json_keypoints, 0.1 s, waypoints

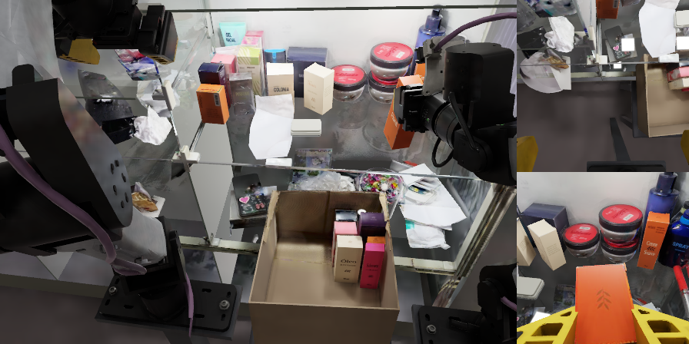R 324 -128 166, 92 20 -33, 21 -98 1, 29. L 197 278 305, 47 1 -88, 2 -100 0, 94. Camera -243 5 552, 68 18 -71, 16 -98 -8
{"right": {"points": [213.7, -151.7, 206.2, 319.3, -104.5, 166.1, 329.5, -152.0, 166.4]}, "left": {"points": [140.5, 276.7, 410.8, 197.6, 220.9, 304.5, 195.5, 335.3, 305.0]}}

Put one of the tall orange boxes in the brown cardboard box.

{"right": {"points": [178.8, -120.9, 208.4, 286.7, -82.5, 166.7, 293.0, -124.7, 165.9]}}
